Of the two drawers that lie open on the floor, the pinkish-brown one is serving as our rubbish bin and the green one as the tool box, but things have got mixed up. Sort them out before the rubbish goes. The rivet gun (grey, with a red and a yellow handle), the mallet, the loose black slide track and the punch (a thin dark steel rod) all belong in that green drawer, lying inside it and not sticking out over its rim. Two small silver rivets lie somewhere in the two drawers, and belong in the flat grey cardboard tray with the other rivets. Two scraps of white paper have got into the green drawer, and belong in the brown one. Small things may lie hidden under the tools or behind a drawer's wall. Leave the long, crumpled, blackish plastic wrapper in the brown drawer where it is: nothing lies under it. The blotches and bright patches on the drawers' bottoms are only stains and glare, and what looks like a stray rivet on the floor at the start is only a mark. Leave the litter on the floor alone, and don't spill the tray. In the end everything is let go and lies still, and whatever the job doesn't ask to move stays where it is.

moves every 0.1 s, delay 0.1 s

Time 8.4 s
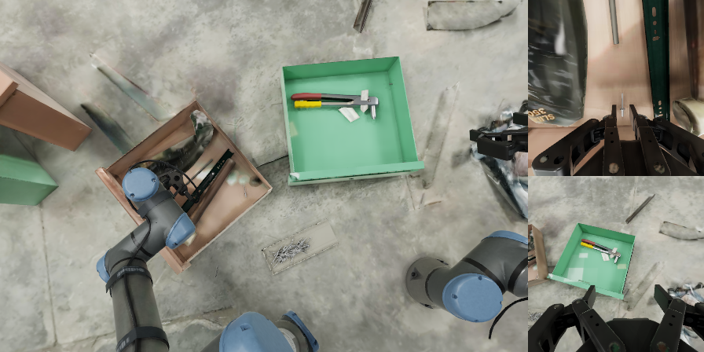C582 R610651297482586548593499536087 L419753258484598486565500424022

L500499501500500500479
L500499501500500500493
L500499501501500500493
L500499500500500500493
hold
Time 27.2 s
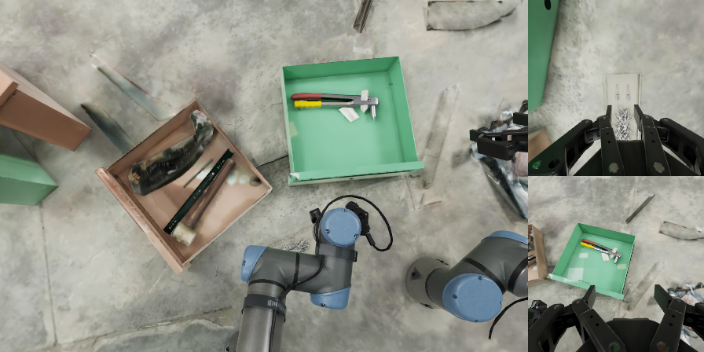C582 R610651297482586548593499536087 L542735240505599490542489410043

L460460506502478504500
L455462507503478504500
L450464508502478505500
L451464508502478505500
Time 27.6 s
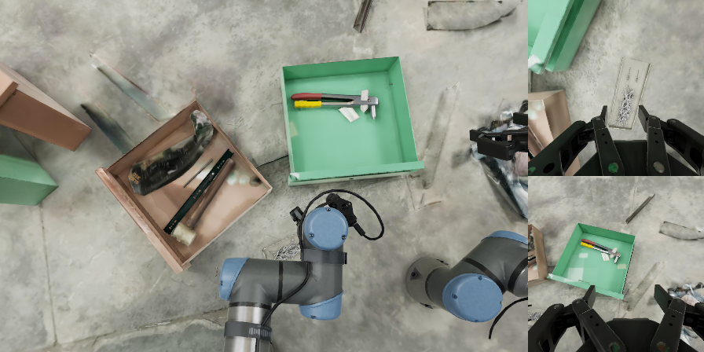C582 R610651297482586548593499536087 L528720242502600494564494423050

L451464507502478505500
L451464507503478504500
L456468506502485503500
L461471505501491502500
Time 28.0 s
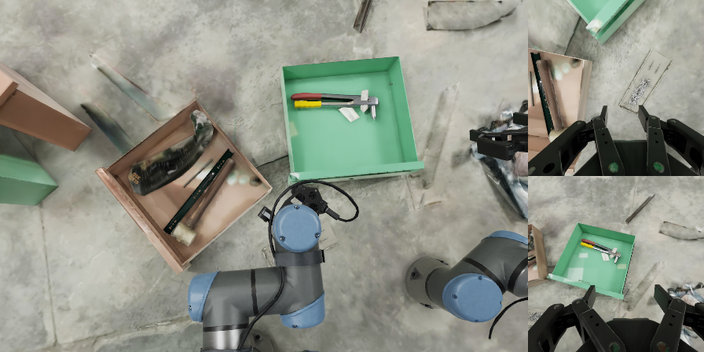C582 R610651297482586548593499536087 L510707245497600497582500443050

L478483503
L490493501
hold
hold
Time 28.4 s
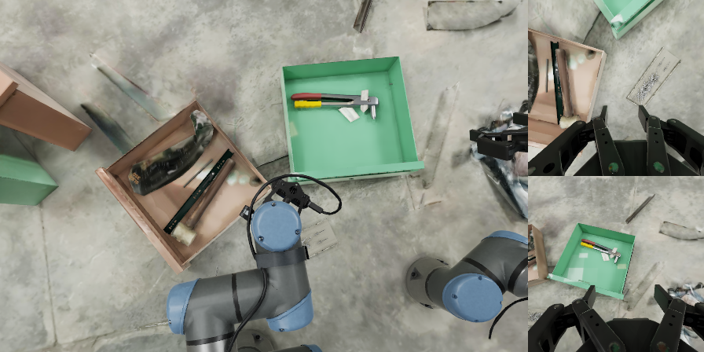C582 R610651297482586548593499536087 L502701246496600497585502448050

L493506504
L474521514
L447542526
L422561529
L406572523
